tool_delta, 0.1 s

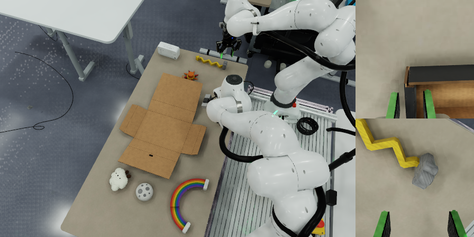R 281 1050 1045, 1 100 -9, 99 0 14, 59. L 236 1137 659, 0 100 0, 29 0 96, 27. Camera 1169, 0 86 51, 100 0 0

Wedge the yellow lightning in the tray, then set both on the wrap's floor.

R500499496501499511501 L500501487500500500499
